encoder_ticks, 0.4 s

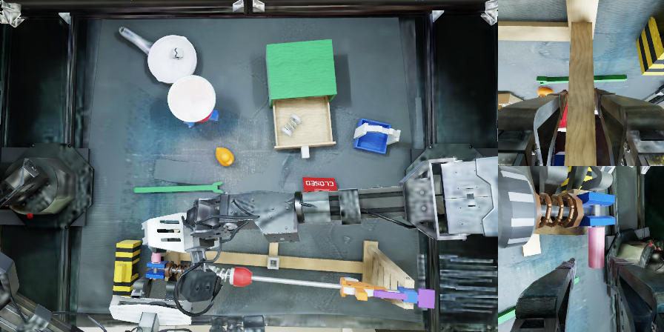R joints 4 26 -16 27 37 -103, -106 159 172, -33 65 -69, 8 74 66, 32. L joints -48 22 6 28 93 38, -168 171 100, 66 -3 -75, 5 100 0, 24. Camera -9 -22 846, 7 2 -100, 1 -100 -2
2094,2349,1868,2354,2465,875,32,1506,2300,2120,2366,3107,2480,24

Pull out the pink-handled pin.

2103,2356,1859,2356,2463,874,28,1506,2300,2120,2366,3107,2480,0
